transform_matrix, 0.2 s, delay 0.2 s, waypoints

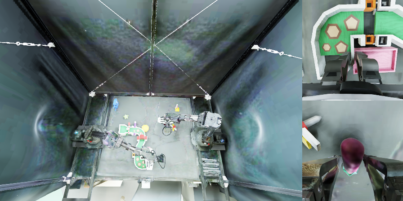R 146 -146 26, 8 0 -100, -1 100 0, 32. L -174 22 36, 0 22 -98, 100 2 1, 6. Camera -234 9 1226, 45 -1 -90, 2 -100 2
right matrix: -0.997 -0.008 0.082 0.146 -0.008 1.000 0.000 -0.146 -0.082 -0.001 -0.997 0.026; gripper: 0.032
left matrix: -0.025 1.000 0.004 -0.174 0.976 0.023 0.215 0.022 0.215 0.009 -0.977 0.036; gripper: 0.006

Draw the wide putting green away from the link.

right matrix: -0.996 -0.003 0.087 0.146 -0.003 1.000 -0.002 -0.146 -0.087 -0.003 -0.996 0.026; gripper: 0.000
left matrix: -0.013 1.000 -0.003 -0.206 0.977 0.014 0.212 0.020 0.212 0.000 -0.977 0.038; gripper: 0.000
